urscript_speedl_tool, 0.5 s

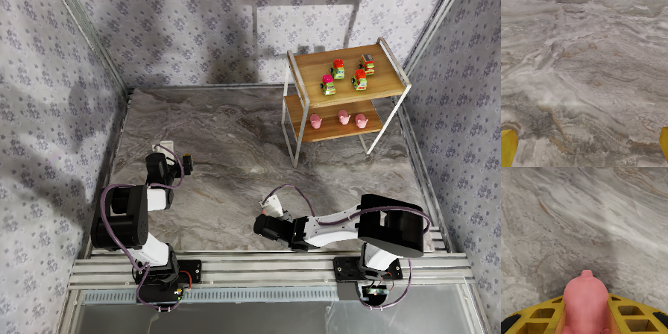R 37 937 325, -29 72 63, 90 0 43, 21. L -299 890 526, -5 49 87, 100 2 5, 93. Camera 951, -2 88 48, 100 2 0

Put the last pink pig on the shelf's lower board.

speedl(in_tool([0.090, 0.062, -0.078, -0.05, 0.07, 0.04]), a=5) # right
rq_move(255) # right
speedl(in_tool([0.000, 0.000, 0.000, 0.00, 0.00, 0.00]), a=5) # left
rq_move(0) # left
